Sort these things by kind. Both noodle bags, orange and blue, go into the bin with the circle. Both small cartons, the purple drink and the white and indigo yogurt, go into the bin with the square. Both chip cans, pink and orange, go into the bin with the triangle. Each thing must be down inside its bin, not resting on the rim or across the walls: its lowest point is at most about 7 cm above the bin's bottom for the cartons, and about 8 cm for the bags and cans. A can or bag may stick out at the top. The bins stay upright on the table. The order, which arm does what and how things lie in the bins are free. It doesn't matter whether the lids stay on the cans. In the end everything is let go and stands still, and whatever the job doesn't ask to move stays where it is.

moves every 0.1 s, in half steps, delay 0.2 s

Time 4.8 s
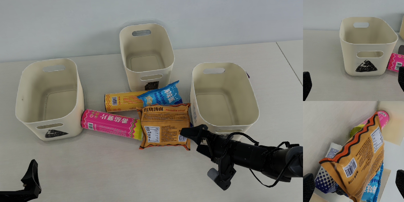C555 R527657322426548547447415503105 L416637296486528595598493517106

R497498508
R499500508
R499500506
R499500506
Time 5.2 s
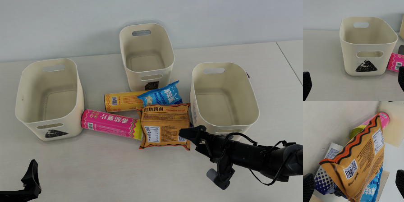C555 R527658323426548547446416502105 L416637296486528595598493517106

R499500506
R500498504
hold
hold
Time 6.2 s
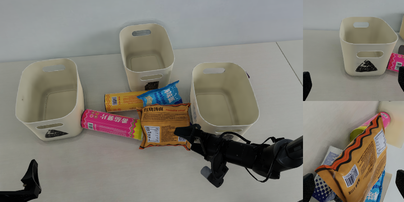C555 R522661326426547548448415505105 L416637296486528595598493517106

R470520523500502500500
R480514518
R482510514
R483510510
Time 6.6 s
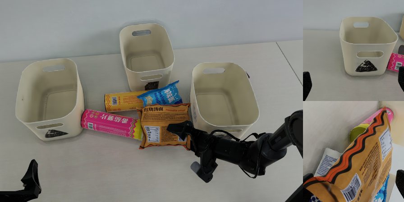C555 R518664330427547549449414506105 L416637296486528595598493517106

R485510511
R487508509
R487508509
R487508509
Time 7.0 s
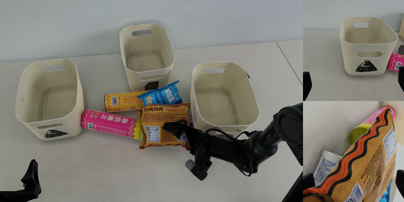C555 R516666332427547549449414506105 L416637296486528595598493517106

R487508509
R491504507
R496502504
hold
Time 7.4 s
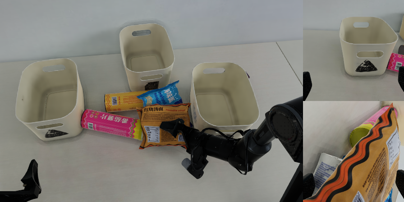C555 R513667333427547549449414506105 L416637296486528595598493517106

R500500498502500500460
R498500500502500500460
R500500498502500500460
R502504498500500498460
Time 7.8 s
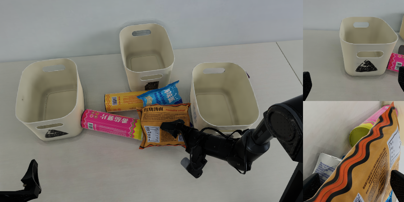C555 R513666333426546549450414505072 L416637296486528595598493517106

R506510497496500496460
R509516495495500493460
R507516495495500493460
R507514495495500493460
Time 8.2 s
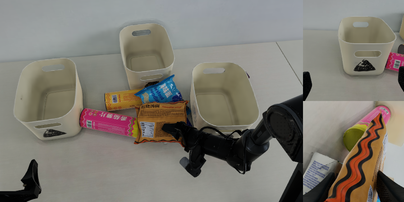C555 R512665334425543550452412502050 L416637296486528595598493517106

R507514495494500495490
R505512494496500496490
R504512496
R504512496
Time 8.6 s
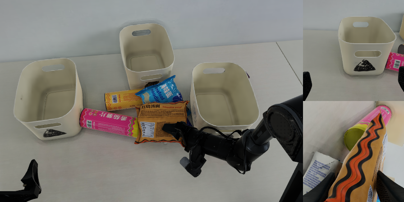C555 R512665334425544550451413503050 L416637296486528595598493517106

R505510494
R503510494
R503510494
R503510494
R491490487498498500490
R480468478500498502490
R477440472503498508490
R473416465508496517490
R481382468514498525460
R489358471519502532460
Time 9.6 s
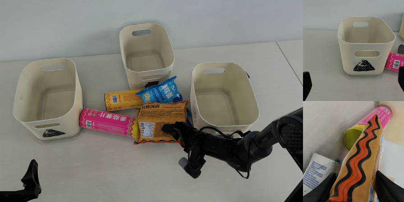C555 R511660331426545550450413505043 L416637296486528595598493517106

R507342487520512536460
R522338500522518538460
R516382504517512530460
R504426500512504521490
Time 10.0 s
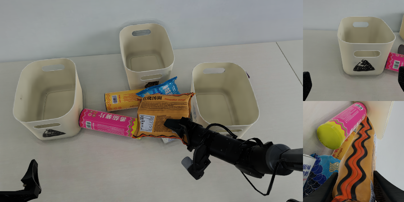C555 R513642328426533558460408502041 L416637296486528595598493517106

R496452498511498515490
R490458497513496513490
R488456497513494513490
R488456497513494513490
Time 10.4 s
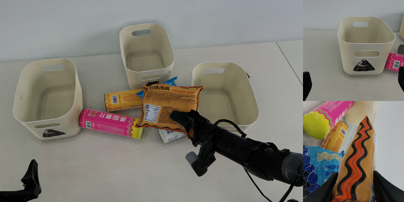C555 R515638329427531561463407503041 L416637296486528595598493517106

R488460497511496513490
R490468497509496511490
R494480499505498507490
R496490502
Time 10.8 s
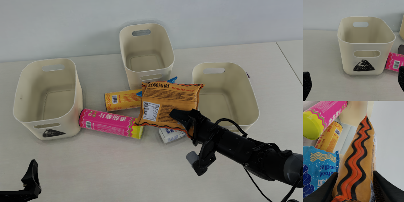C555 R514633328425525561468405498041 L416637296486528595598493517106

R498496502
hold
hold
hold
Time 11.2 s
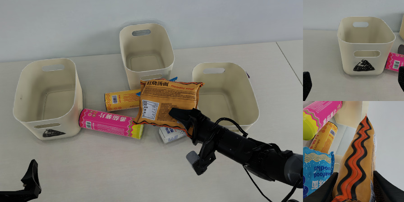C555 R514633328424524561468405498041 L416637296486528595598493517106

hold
hold
hold
hold
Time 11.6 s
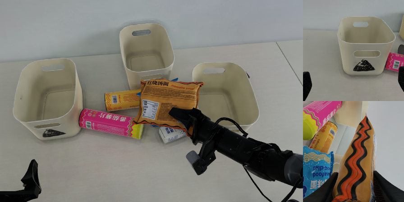C555 R514633329424523561469405498041 L416637296486528595598493517106

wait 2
R509498509493508507490
R520496518487516513490
R530492525480522518490
R535492530476528522490
R539490534474530521490
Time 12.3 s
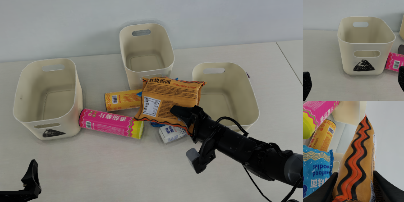C555 R516631330427522564474403504041 L416637296486528595598493517106

R541488534472530523490
R541486536472530521490
R541486536470530521490
R541486536470530519490
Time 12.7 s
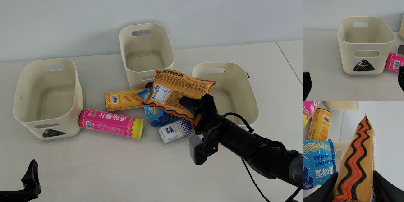C555 R521629336435523572488403521040 L416637296486528595598493517106

R543486536468532519490
R543488536468532517490
R545488535468534517490
R545490533468534515490
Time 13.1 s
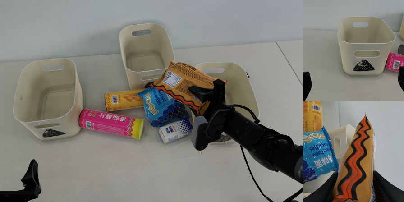C555 R527626342445529579505407537040 L416637296486528595598493517106

R545492531469534513490
R545496529469536513490
R546498525469536511490
R544506522469536511490
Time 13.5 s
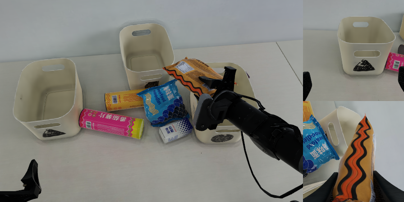C555 R533623348457538582521416550040 L416637296486528595598493517106

R542512522469538511490
R536524520467536511490
R534536520465536509490
R530546517467534505490
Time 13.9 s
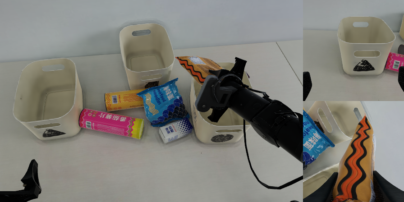C555 R539623352471548583539427556040 L416637296486528595598493517106

R530550517470532503490
R529550515472530501490
R529552513474528499490
R533556513476528500490
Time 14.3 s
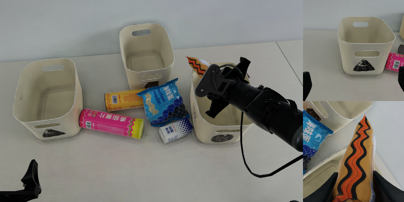C555 R544629355483560578553439559040 L416637296486528595598493517106

R535558514476528502490
R537560514478528502490
R541562512480526502490
R543564510481524504490
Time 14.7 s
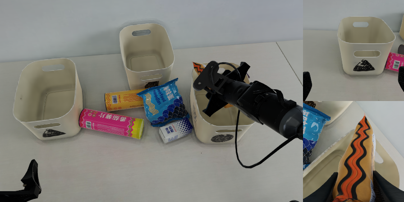C555 R547637357491569572563448558040 L416637296486529595598493517106

R543564510484522502490
R535560510486516503490
R525556507490512501490
R522550502490508499490
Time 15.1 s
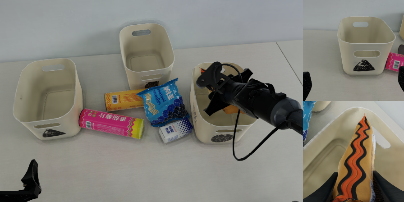C555 R552646359497575566572456553040 L416637296486529595598493517106

R518538498492506499490
R517536496492504497490
R515536493492502497490
R515536493492502497490
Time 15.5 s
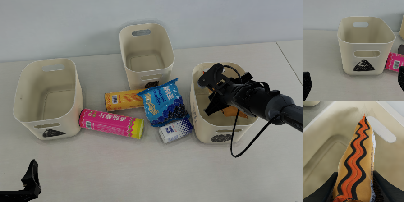C555 R553650361497576565575459551040 L416637296486529595598493517106

R517536492492502497490
R515536491492502497490
R515536491492502497490
R515534491492502497490
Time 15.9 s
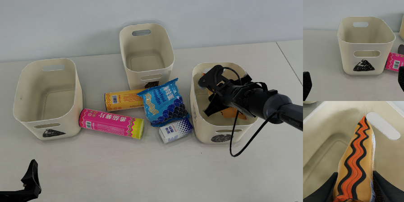C555 R554653361497577564577461551040 L416637296486529595598493517106

R515526489492500495490
R513522489494500495490
R513522487492500495490
R513522487492500495490
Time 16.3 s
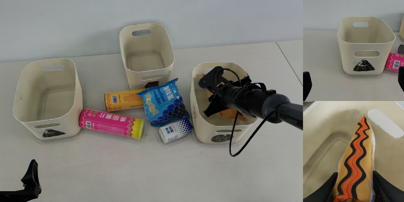C555 R554655362497577564577461551040 L416637296486529595598493517106

R513522487492500495490
R513520487492502495490
R511520487494502495490
R511520489494502495490
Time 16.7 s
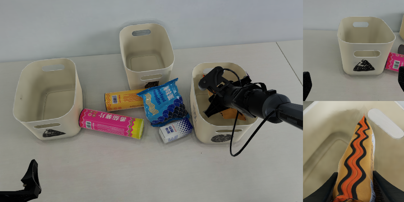C555 R554655362496577564576461552040 L416637296486529595598493517106

R511518489494502497490
R509516489494502497490
R509514491494502497490
R507514491494504497490
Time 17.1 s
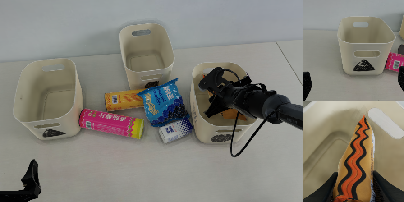C555 R554655362496577564575460552040 L416637296486529595598493517106

R505512492494504499490
R505512492496504500540
R505510492496502500540
R505508494496502500534
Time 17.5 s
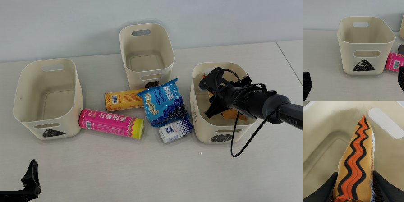C555 R555658360498579561576461552056 L416637296486529595598493517106

R493480513506498501515
R486470521512496503500
R488472519510496503500
R488476517510494501500
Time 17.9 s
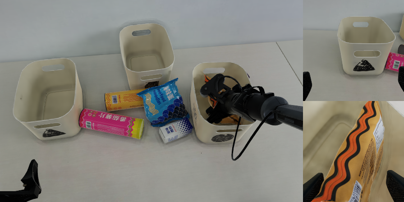C555 R557660358500581558577463552080 L416637296486529595598493517106

R489480513508494501500
R491486507506498503500
R496490504
R498496502
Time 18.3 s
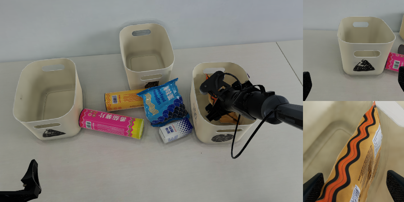C555 R556658360499580561576461552080 L416637296486529595598493517106

hold
hold
hold
R494478497502498498500
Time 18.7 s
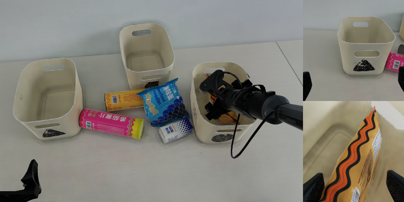C555 R556657360499579561576461552080 L416637296486529595598493517106

R490456495506496499500
R487440493507492495500
R483438490507492493500
R473430491503488486500
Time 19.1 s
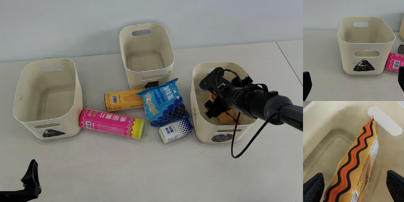C555 R554651361497576565575459552080 L416637296486529595598493517106

R463424492500484482500
R456434494492478479500
R453450491486476479500
R449472491478472480500
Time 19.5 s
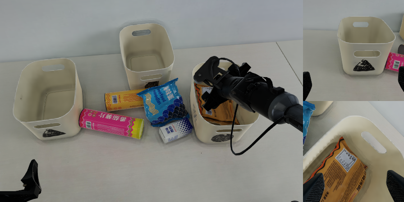C555 R547637361497574568566451557080 L416637296486529595598493517106

R447488491474470481500
R444508492470468483506
R442520492468468483506
R438532494465466484510
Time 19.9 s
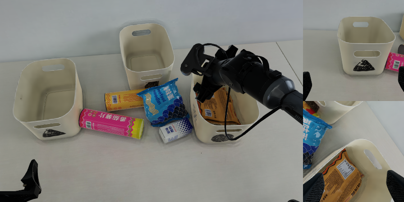C555 R538630362493579561550450570083 L416637296486529595598493517106

R434538493465462484508
R433548491465460484511
R433552489463458484508
R435560487465458484505
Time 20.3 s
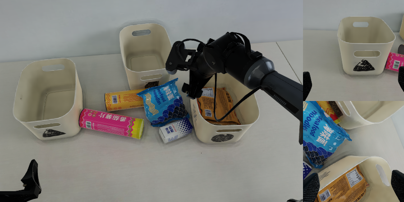C555 R527632363489588547531458585096 L416637296486529595598493517106

R441560484467460487500
R457552484475470489500
R466546482479474492500
R472542483481478492500
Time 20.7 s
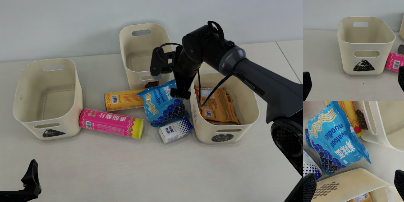C555 R517639363488594531510470595101 L416637296486529595598493517106

R475540485482480494500
R480538484482484494500
R485532484486488495500
R487530485486488495500
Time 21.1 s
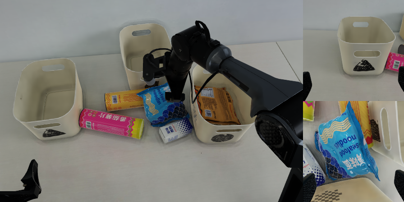C555 R513643363487596525499475597101 L416637296486529595598493517106

R489528487486488495500
R489530487486488497500
R489532485486488497500
R491530485488488497500
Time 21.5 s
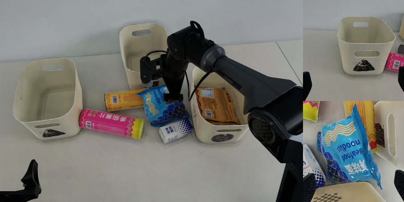C555 R511645363488597522494477597101 L416637296486529595598493517106

R495524485488492497500
R497520486490494497500
R497518486490498497500
R499516486490498497500
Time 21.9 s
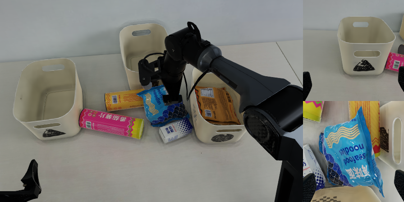C555 R510647363488597520490479597101 L416637296486529595598493517106

R499516486490498497500
R499514490492498499500
R499508494
R498504496
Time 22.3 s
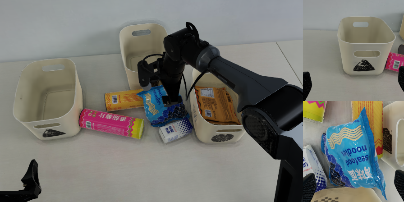C555 R510648361488598517489482598101 L416637296486529595598493517106

hold
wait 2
R502524504502502498500
R501548506502504496500
R503546506502506496500
